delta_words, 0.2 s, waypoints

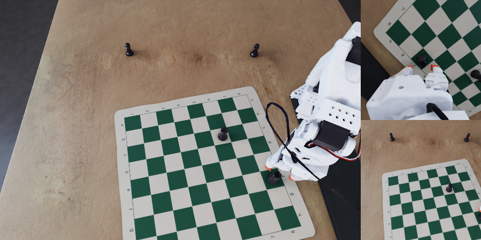R 178 439 130, 1 100 0, -87 1 50, 34. Camera 493, -2 88 48, 100 3 0

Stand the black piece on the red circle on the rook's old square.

R down 12 away 2 tipaway 1 tipright 1 open 1
